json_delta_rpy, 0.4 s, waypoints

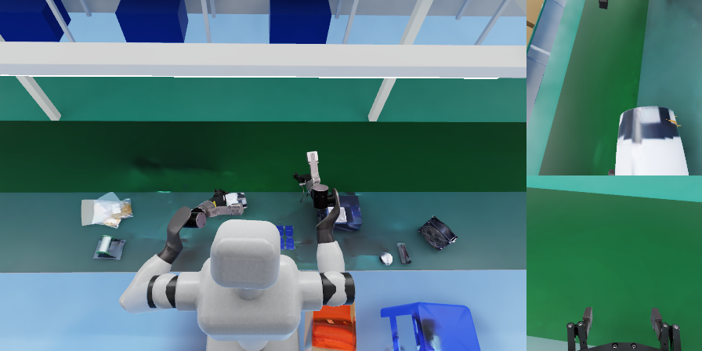R 569 -241 125, 80 8 -59, 11 -99 1, 71. L 474 112 109, 71 -42 -56, -67 -18 -72, 5. Camera -193 -18 1322, 53 -2 -85, -2 -100 2

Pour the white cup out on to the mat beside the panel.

{"left": {"position": {"x": 4.6, "y": -11.8, "z": -4.4}, "rotation": {"roll": -11.6, "pitch": 7.7, "yaw": 11.4}, "grip": 0.00}}
